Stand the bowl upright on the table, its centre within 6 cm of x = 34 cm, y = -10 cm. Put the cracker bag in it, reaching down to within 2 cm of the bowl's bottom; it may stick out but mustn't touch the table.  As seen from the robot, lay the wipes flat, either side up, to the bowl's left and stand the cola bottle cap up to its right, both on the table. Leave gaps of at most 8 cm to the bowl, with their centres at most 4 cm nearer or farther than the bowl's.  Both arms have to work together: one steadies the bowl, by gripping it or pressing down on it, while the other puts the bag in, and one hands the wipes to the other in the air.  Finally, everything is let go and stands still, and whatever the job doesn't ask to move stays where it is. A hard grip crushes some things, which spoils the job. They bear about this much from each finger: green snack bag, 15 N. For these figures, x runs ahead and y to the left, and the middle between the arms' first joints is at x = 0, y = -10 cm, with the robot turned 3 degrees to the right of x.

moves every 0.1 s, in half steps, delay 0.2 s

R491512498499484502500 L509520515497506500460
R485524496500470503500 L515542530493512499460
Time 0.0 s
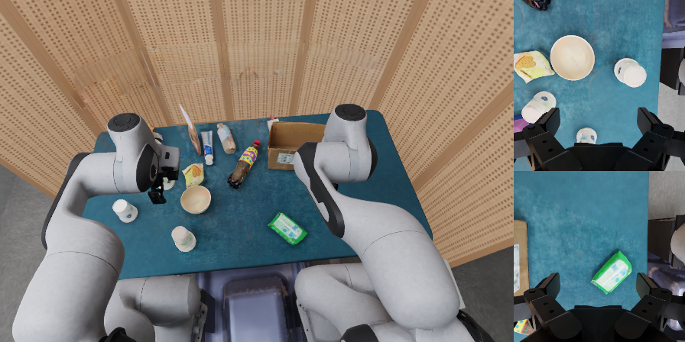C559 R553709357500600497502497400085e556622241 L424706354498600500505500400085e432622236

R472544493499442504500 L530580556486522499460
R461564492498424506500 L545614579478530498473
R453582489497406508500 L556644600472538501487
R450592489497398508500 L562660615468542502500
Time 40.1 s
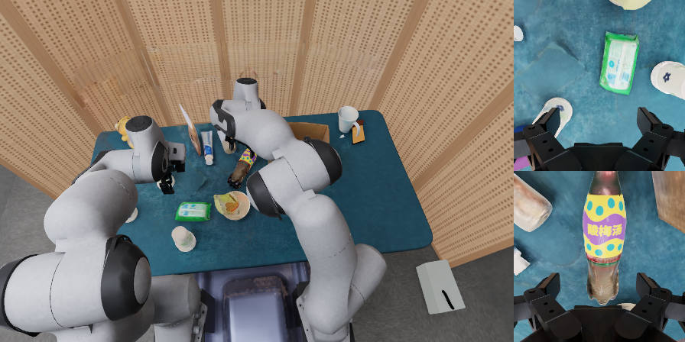C559 R482752416489597476590499456085e520641327 L421731373500600500510500400085e430614267

L499502504
L499502504
L499502504
L499502504
L499502504
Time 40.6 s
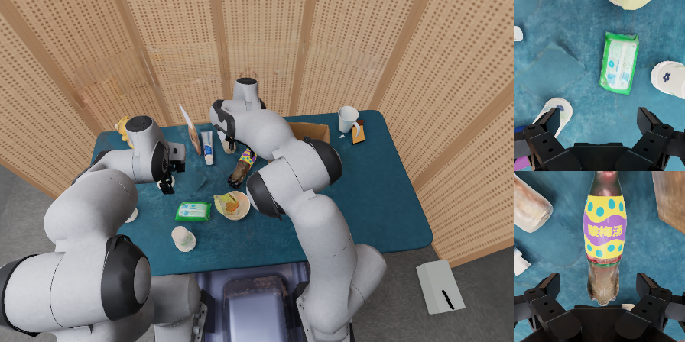C559 R482752417489597477590499456085e520641327 L421731373500600500510500400085e430614267

L499500504
L499500504
hold
hold
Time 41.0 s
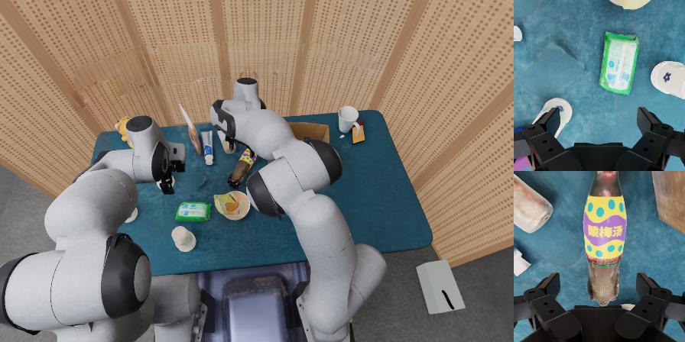C559 R482752417489597477590499456085e520641327 L421731374500600500510500400085e430614268

hold
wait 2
R507518501
R513536503
R519560505
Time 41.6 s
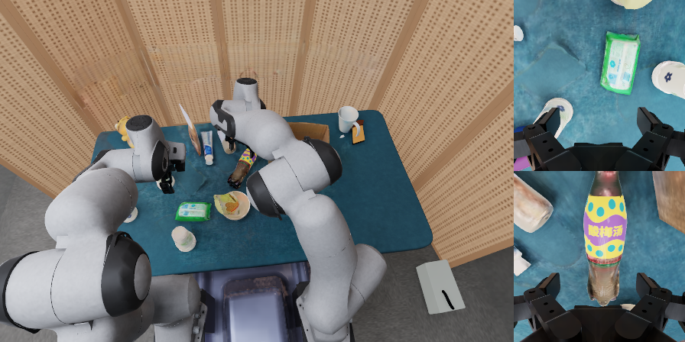C559 R482752417489597477590499456085e520641327 L421731374500600500510500400085e430614269

R521580506
R517592508
R510596510
R503584510499496504500
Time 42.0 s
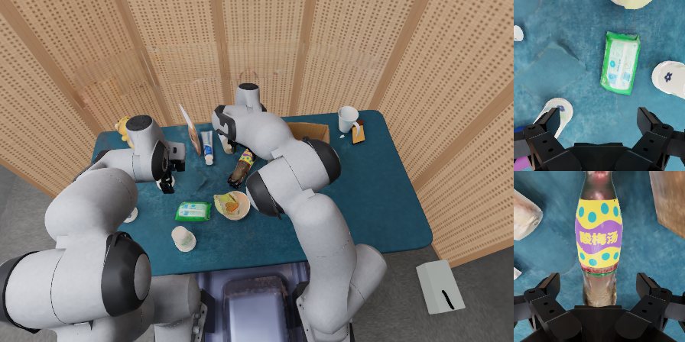C559 R484759416490597477589498454085e519642328 L421731374500600500510500400085e430614269

R497570510499498507500
R493552512498498509500
R493540512498498509500
R492526514498498509500
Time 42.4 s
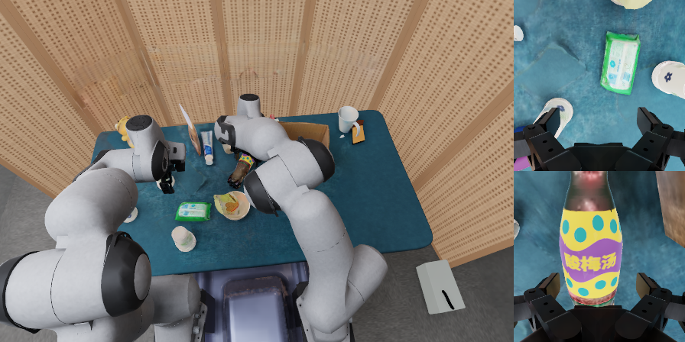C559 R486771416492597477589497455085e518646331 L421731374500600500510500400085e430614269

R490516515500498510500
R489510514500498510500
R489508514500500510500
R489508514498500509500
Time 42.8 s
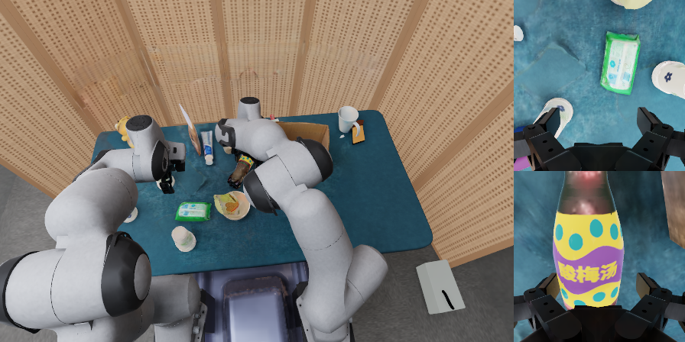C559 R486774416493597477589496455085e517648333 L421731374500600500510500400085e430614269

R490508513498500509500
R493508512499498507460
R494508511499498504460
R495506506499500502460
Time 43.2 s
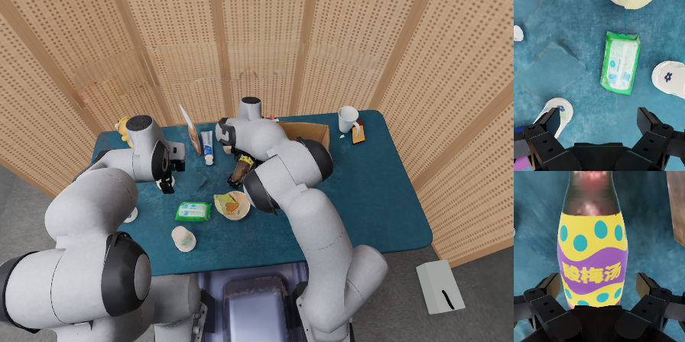C559 R485774416490597477589499455084e518648333 L421731374500600500510500400085e430614269

R496502502497500500460
R497502500498500499460
R498502499500500500460
R496482499500500500460
